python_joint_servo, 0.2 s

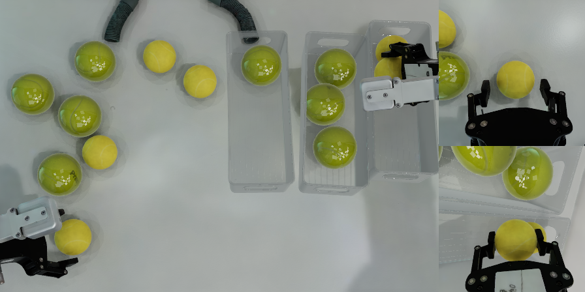R joints 78 31 -87 -36 4 -16 49, 660 -275 62, 43 31 -85, 85 19 49, 54. L joints -66 74 86 -98 -41 21 -47, 406 242 47, 20 -54 -82, -94 -33 -1, 69. Camera 304 -2 867, 28 1 -96, -1 -100 -1
right.servo_j([1.355, 0.533, -1.525, -0.633, 0.074, -0.286, 0.859])
right.gripper.move(0.054)
left.servo_j([-1.152, 1.286, 1.505, -1.703, -0.708, 0.368, -0.813])
left.gripper.move(0.069)

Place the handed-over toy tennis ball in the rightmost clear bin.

right.servo_j([1.324, 0.497, -1.532, -0.569, 0.066, -0.317, 0.829])
right.gripper.move(0.038)
left.servo_j([-1.132, 1.248, 1.515, -1.681, -0.710, 0.363, -0.784])
